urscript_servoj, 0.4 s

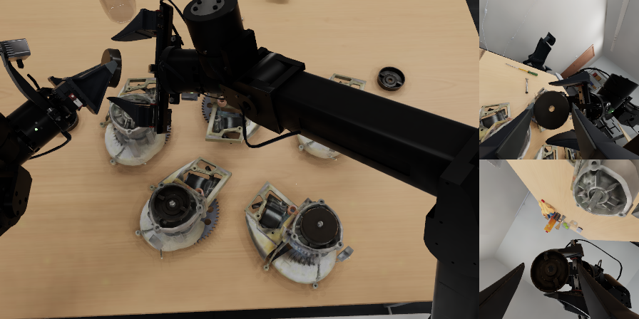R joints 46 114 92 4 -25 135, 376 161 234, 29 91 -30, -85 10 -52, 78. L joints -1 76 31 49 41 -45, 374 179 235, 73 -68 1, -50 -52 69, 54. Camera 10 6 709, 42 -3 -91, -4 -100 1
servoj([0.7945, 1.9979, 1.5994, 0.0743, -0.4446, 2.3628]) # right
rq_move(29) # right
servoj([-0.0190, 1.3238, 0.5333, 0.8541, 0.7224, -0.7848]) # left
rq_move(98) # left

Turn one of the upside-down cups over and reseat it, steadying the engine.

servoj([0.7960, 1.9979, 1.5995, 0.0737, -0.4362, 2.3658]) # right
rq_move(187) # right
rq_move(216) # left
